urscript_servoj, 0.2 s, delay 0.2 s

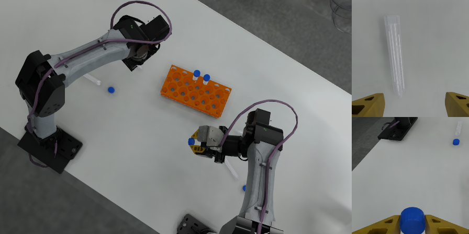R joints 15 109 81 -85 -61 -107, 242 -95 162, -41 80 -44, 91 39 -14, 20. L joints -19 118 93 -63 -12 -93, 385 210 62, 8 18 -98, 96 -27 3, 52. Camera 211 -50 971, 8 5 -100, 55 -84 0
servoj([0.2675, 1.9079, 1.4068, -1.4776, -1.0687, -1.8687]) # right
rq_move(201) # right
servoj([-0.3388, 2.0664, 1.6159, -1.1000, -0.2008, -1.6307]) # left
rq_move(115) # left

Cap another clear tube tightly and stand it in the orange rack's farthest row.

servoj([0.2602, 1.9392, 1.4034, -1.5489, -1.1293, -1.8621]) # right
rq_move(232) # right
servoj([-0.3263, 2.0912, 1.6207, -1.1378, -0.2573, -1.6573]) # left
rq_move(113) # left
